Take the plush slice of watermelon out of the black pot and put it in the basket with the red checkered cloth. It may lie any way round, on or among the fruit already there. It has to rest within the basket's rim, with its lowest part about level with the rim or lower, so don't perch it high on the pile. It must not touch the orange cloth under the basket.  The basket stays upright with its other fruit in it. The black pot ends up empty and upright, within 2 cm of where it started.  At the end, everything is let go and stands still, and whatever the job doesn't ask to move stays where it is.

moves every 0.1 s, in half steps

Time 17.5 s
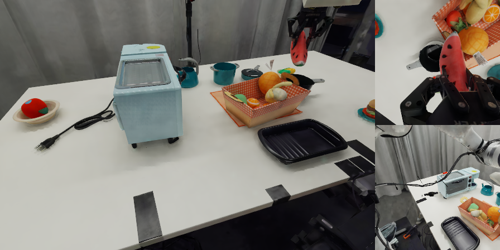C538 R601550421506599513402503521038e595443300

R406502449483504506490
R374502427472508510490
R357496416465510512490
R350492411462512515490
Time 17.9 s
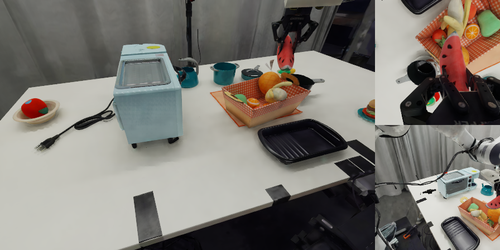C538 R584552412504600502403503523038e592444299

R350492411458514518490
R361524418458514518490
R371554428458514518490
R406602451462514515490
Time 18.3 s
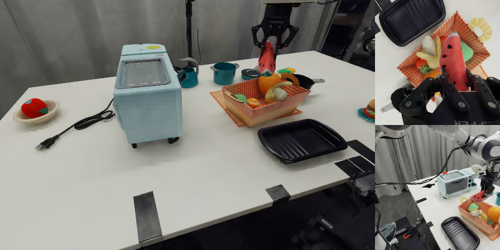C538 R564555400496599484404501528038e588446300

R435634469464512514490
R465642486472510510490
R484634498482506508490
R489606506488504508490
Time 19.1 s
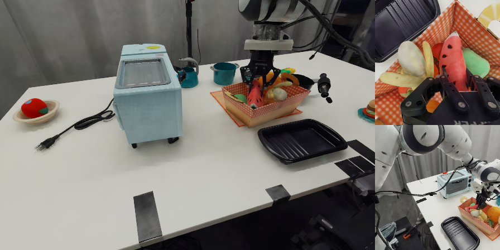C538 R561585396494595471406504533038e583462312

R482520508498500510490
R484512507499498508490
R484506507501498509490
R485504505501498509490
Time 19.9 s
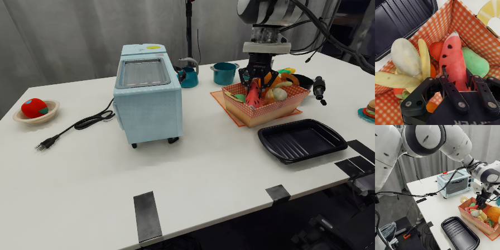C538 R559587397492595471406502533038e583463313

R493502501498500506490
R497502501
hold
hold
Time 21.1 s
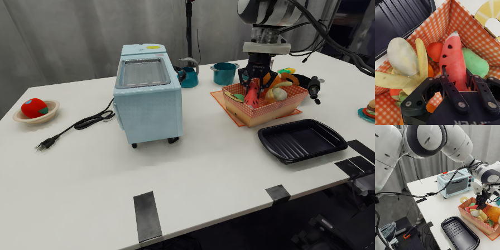C538 R558587397490595470405500533038e584464314

R502500501500500500527
R502500501500500500527
R502500501500500500527
R502500501500500500519
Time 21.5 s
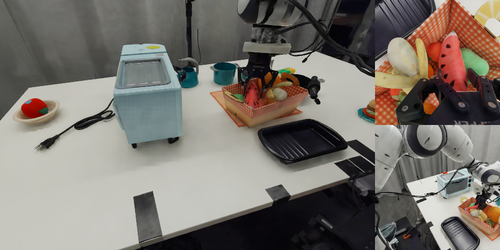C538 R558587397490595470405500533060e584464314

R502500501500500500510
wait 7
R501486503
R503472508
R507432520
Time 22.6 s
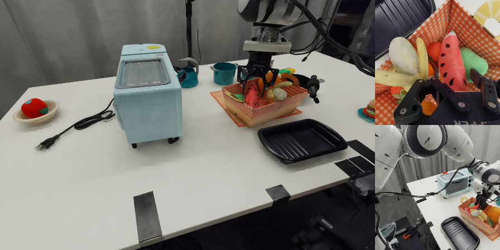C538 R559586398490595470405500533065e584464314

R511396531
R515368536501500498519
R519352538501502498519
R518376529502502496520
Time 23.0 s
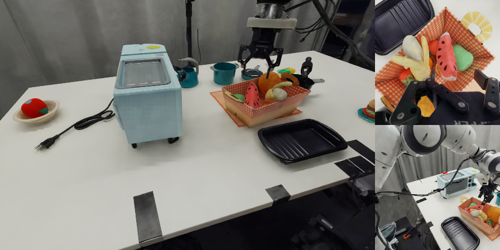C538 R559569404488594470405498532082e586462313

R518408520502502494510
R516450509500502494500
R513480501501502492500
R512496498499502491500
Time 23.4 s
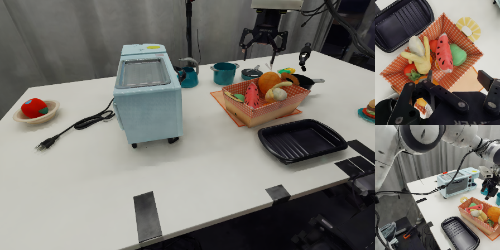C538 R560560406487594470405497532088e588460313

R510500496499502491500
R510500497501502492500
R509498499501502492500
R505498498500502494500
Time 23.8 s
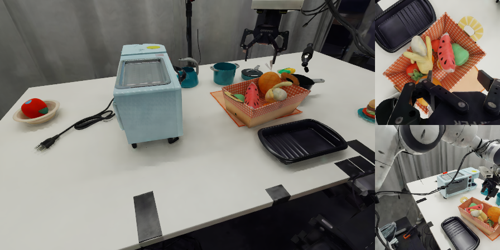C538 R562560406489595470405499533088e588460313

hold
R498498499
R498496499
hold
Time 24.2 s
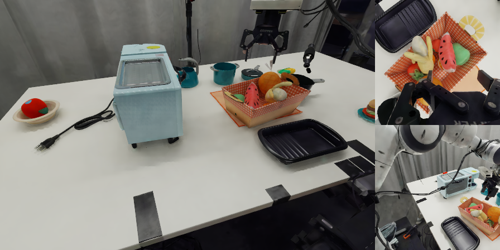C538 R561560406490595470406501533088e587460313

hold
hold
hold
hold
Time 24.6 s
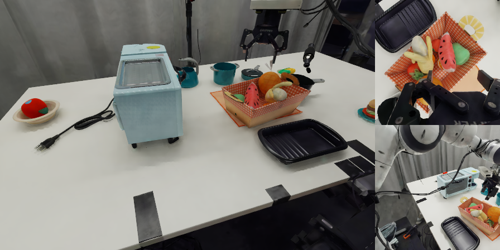C538 R561560406490595470406501533088e587460313

hold
hold
hold
hold
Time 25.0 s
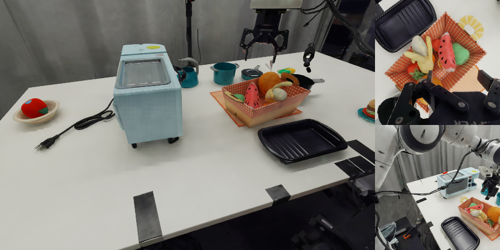C538 R561560406490595470406500533088e587460313

hold
hold
hold
hold
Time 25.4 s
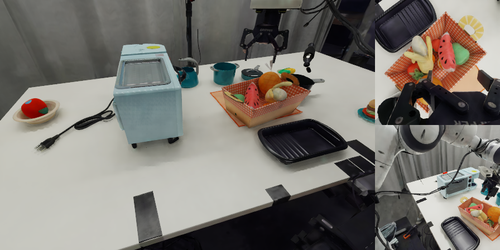C538 R561560406490595470406500533088e587460313

done
